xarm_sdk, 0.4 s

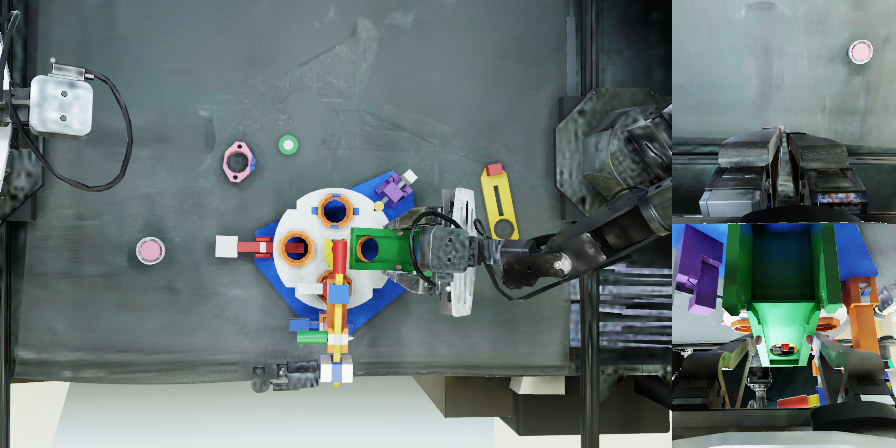R -133 -113 108, 2 78 -63, -100 4 2, 54. L -8 289 241, 0 -8 -100, -100 -1 0, 0. Camera -122 0 852, 3 -6 -100, 0 -100 6
right.set_servo_cartesian([-133.4, -113.1, 107.9, 178.3, 51.2, -93.7])
right.set_gripper_position(728)
left.set_servo_cartesian([-8.1, 288.7, 240.8, -179.8, -4.6, -89.4])
left.set_gripper_position(0)

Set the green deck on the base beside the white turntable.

right.set_servo_cartesian([-135.2, -127.5, 105.5, 178.4, 50.7, -92.5])
right.set_gripper_position(182)
left.set_servo_cartesian([-8.2, 288.6, 240.8, -179.8, -4.6, -89.4])
